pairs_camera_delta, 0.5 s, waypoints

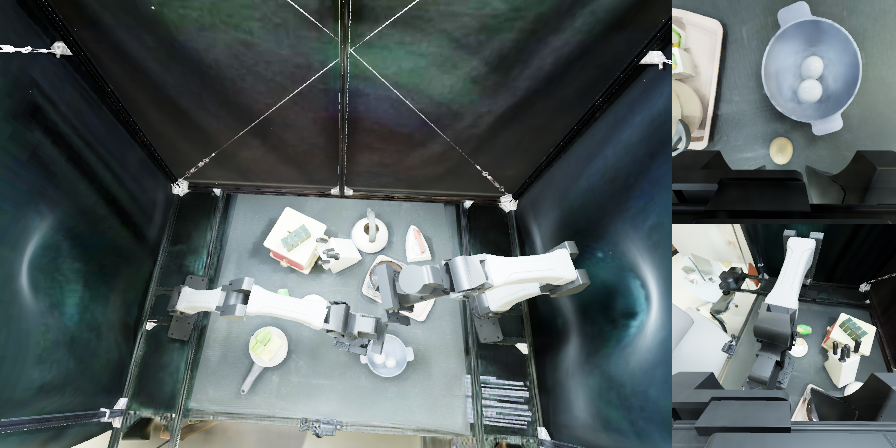R 113 198 936, -73 35 58, -11 -91 41, 74. L 26 328 1150, 27 43 86, -27 89 -36, 59. Camera 1231, -1 -40 -92

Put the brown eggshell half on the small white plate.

R: position x=+0 y=+0 z=+0 | L: position x=+13 y=+10 z=+25 rotation rx=-1.4 ry=+0.5 rz=-0.5 grip=+1
